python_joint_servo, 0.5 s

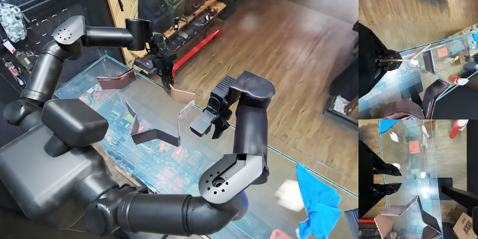R joints 44 -132 -52 -84 -23 -64 86, 420 -254 187, 0 1 -100, 0 100 1, 25. L joints 65 151 62 -72 52 15 -70, 548 90 96, -10 -40 -91, -97 24 0, 4. Camera 48 -411 890, 40 35 -84, 66 -75 0
right.servo_j([0.765, -2.306, -0.911, -1.466, -0.405, -1.115, 1.508])
right.gripper.move(0.025)
left.servo_j([1.127, 2.635, 1.077, -1.249, 0.902, 0.263, -1.229])
left.gripper.move(0.004)

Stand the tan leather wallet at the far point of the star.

right.gripper.move(0.026)
left.servo_j([1.126, 2.587, 1.067, -1.358, 0.900, 0.290, -1.164])
left.gripper.move(0.000)
